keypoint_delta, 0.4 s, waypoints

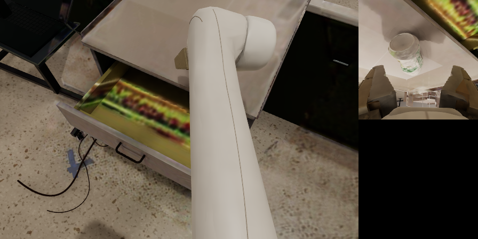R 53 469 449, -8 81 58, -98 4 -19, 99. Camera 1330, 0 86 50, 100 0 0

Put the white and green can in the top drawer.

R526502523491497511490508479
